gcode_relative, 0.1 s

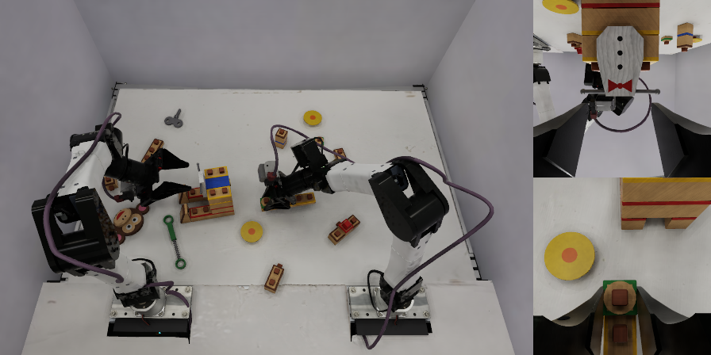R 266 10 54, -15 85 -51, 98 17 1, 32. L 276 227 180, 12 -70 -71, 98 18 -1, 68. Camera -167 21 965, 49 -1 -87, 0 -100 1

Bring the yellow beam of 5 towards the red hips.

T1 G91 G1 X-0.5 Y-0.8 Z-0.9 A-0.1 B0.1 C0.0 S0.0
T2 G91 G1 X0.0 Y0.0 Z0.0 A0.0 B0.0 C0.0 S68.0
